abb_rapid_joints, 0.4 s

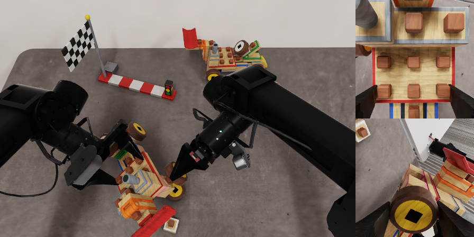R joints 28 110 97 -81 -55 153, 254 -18 194, -43 71 -56, -56 28 78, 51. L joints -19 96 82 -69 42 138, 274 94 177, -14 -67 -73, -42 71 -57, 77. Camera 19 -5 714, 58 -3 -81, -4 -100 0
T_ROB_R: MoveAbsJ [27.7,110.2,97.4,-81.5,-55.3,153.3], vmax, fine, tool0;
T_ROB_R: g_MoveTo 51.3;
T_ROB_L: MoveAbsJ [-18.5,95.9,82.0,-68.6,42.3,137.9], vmax, fine, tool0;
T_ROB_L: g_MoveTo 77.4;

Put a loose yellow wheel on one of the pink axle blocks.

T_ROB_R: MoveAbsJ [28.1,109.9,96.3,-80.1,-55.4,154.0], vmax, fine, tool0;
T_ROB_R: g_MoveTo 38.5;
T_ROB_L: g_MoveTo 64.1;
